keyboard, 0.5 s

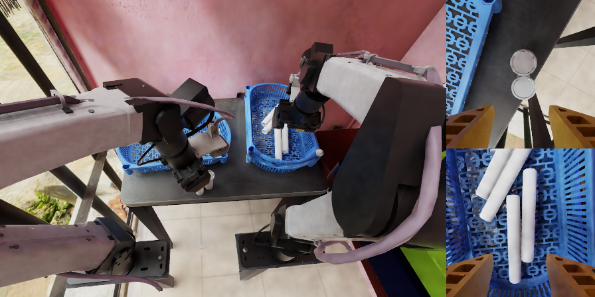R 209 411 399, 5 93 36, 99 -1 -13, 49. L -51 425 246, 20 97 13, 56 0 -83, 50. Camera 494, 4 80 60, 100 -5 0

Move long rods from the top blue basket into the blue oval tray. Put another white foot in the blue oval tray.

R> d1 f1 z2 L> s1 x1
